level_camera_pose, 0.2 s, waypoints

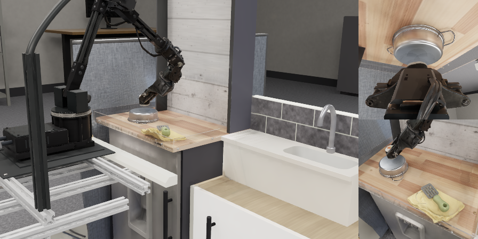R -99 254 1260, -61 74 29, -42 1 -91, 27. Camera 322, 0 25 97, 100 -1 0
R475564565439574529458501409027

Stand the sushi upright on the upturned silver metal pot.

R475565565435569531458501409012
